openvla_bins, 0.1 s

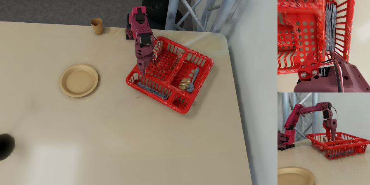R 28 -85 772, 2 61 79, -52 68 -52, 33. Camera 740, 0 -45 -89

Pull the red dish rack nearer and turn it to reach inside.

129 129 132 133 127 128 58
